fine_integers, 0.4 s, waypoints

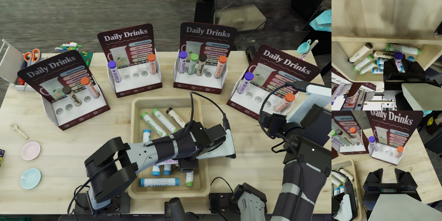R 264 -364 190, 68 -17 -71, -24 -97 0, 49. L 153 -51 50, 0 10 -100, -100 -5 -1, 27. Camera -13 3 844, 43 1 -90, 0 -100 -2
26402,-36368,18994,28040,-3325,11502,4914,15283,-5057,5031,-22240,21134,1029,2671

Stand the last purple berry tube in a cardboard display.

26407,-36356,18996,28046,-3319,11498,5038,15552,-5399,8460,-22352,21177,542,1028
